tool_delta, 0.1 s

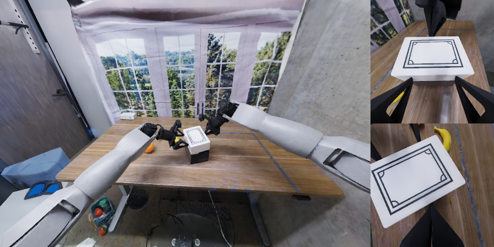R 129 421 589, -45 87 22, 21 -14 97, 0. L -5 435 548, 84 48 26, 26 7 -96, 89. Base. Camera 574, 0 51 86, 100 0 0

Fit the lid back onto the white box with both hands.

R511487502503502500500 L505505504498502502499 B500500500
